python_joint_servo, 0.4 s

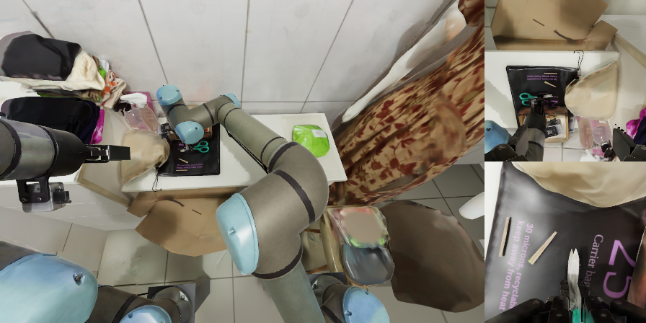R joints 120 -42 62 -110 -90 109, 612 233 56, 0 0 -100, 98 20 0, 11. L joints 72 -126 113 -103 -82 -15, 374 329 411, 46 0 -89, 0 100 0, 87. Camera 144 48 798, 46 -6 -89, -6 -100 3
right.servo_j([2.089, -0.734, 1.076, -1.912, -1.573, 1.898])
right.gripper.move(0.011)
left.servo_j([1.261, -2.205, 1.969, -1.804, -1.437, -0.266])
left.gripper.move(0.087)

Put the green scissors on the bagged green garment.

right.servo_j([2.094, -0.771, 1.065, -1.868, -1.573, 1.901])
right.gripper.move(0.000)
left.gripper.move(0.088)
